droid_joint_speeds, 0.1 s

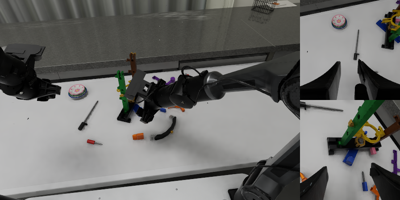R joints 40 88 -42 -24 5 -3, 300 -37 108, 56 39 -73, 80 -48 36, 65. L joints -20 60 -55 7 52 -10, 261 225 225, 60 -7 -80, -19 -98 -6, 29. Camera -172 -31 582, 72 -4 -70, -9 -99 -4

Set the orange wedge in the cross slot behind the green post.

[0.20, -0.03, -0.10, 0.42, 0.56, -0.43, 0.35, 0.65, -0.68, 0.50, -0.37, -0.20, 0.51, 0.70]
